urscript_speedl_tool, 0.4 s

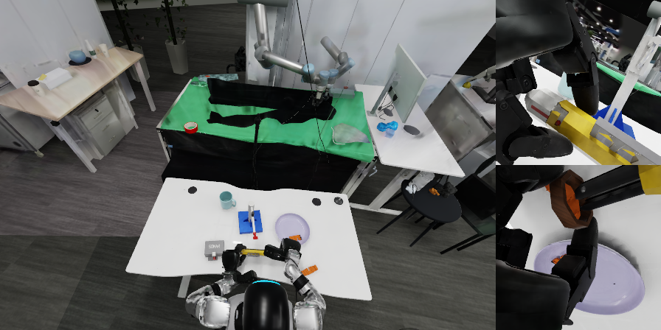R 197 1099 367, -23 97 -13, 2 14 99, 42, tips -11 58 132, -10 111 130, -48 45 62. L 7 1083 373, 45 65 62, -1 70 -72, 27, tips 5 -71 131, 6 -103 130, -40 -46 63. Camera 1163, 2 75 66, 100 -2 0

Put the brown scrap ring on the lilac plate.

speedl(in_tool([-0.023, 0.001, -0.003, 0.00, 0.00, 0.00]), a=5) # right
rq_move(255) # right
set_thumb([0.000, 0.000, 0.000]) # right
set_index([0.000, 0.000, 0.000]) # right
set_middle([0.000, 0.000, 0.000]) # right
speedl(in_tool([0.000, 0.000, 0.000, 0.00, 0.00, 0.00]), a=5) # left
rq_move(254) # left
set_thumb([0.000, 0.000, 0.000]) # left
set_index([0.000, 0.000, 0.000]) # left
set_middle([0.000, 0.000, 0.000]) # left
